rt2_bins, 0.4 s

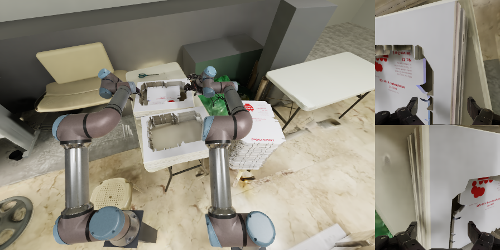R 923 -5 102, 28 46 -84, -12 89 45, 84. L 873 422 96, 23 -43 -88, -12 88 -46, 83. Camera -74 -39 958, 62 4 -79, 3 -100 -2

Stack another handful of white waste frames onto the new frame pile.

0 131 130 120 128 128 128 11 130 127 120 128 128 128 15
